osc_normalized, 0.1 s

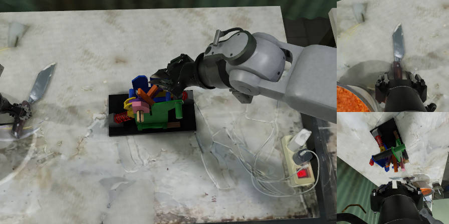R 482 12 253, 29 62 -73, -91 41 -2, 13. L 507 408 17, 20 -5 -98, -35 -94 -2, 53. Camera 119 -7 996, 35 -2 -94, -5 -100 0

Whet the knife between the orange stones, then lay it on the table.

[0.000, 0.000, 0.000, 0.000, 0.000, 0.000, 0.72, 0.000, 0.000, 0.000, 0.007, 0.001, -0.009, 0.74]
